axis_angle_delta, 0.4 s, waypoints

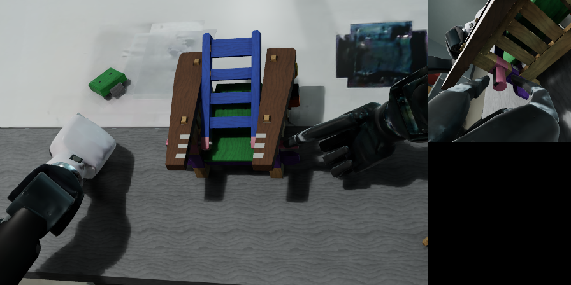R 465 -82 73, -22 96 -15, 58 1 -81, 27, tips 3 89 173, 5 139 185, -7 91 119, -28 92 121, -46 95 119. L 465 249 6, 20 45 -87, 92 -38 1, 13, tips 14 108 163, 16 147 169, 22 103 108, 41 105 108, 58 110 105. Camera -27 -184 720, 58 25 -77, 16 -97 -19

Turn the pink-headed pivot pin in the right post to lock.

right position: 0.0 0.5 0.1; rotation: -0.43 -0.34 0.84 0.4; gripper: 3.3; thumb: 0.0 0.1 0.0; index: 0.0 0.0 0.0; middle: 0.0 0.0 0.0
left position: 0.1 0.0 0.0; rotation: -0.37 0.92 -0.12 0.1; gripper: 0.0; thumb: 0.0 0.0 0.0
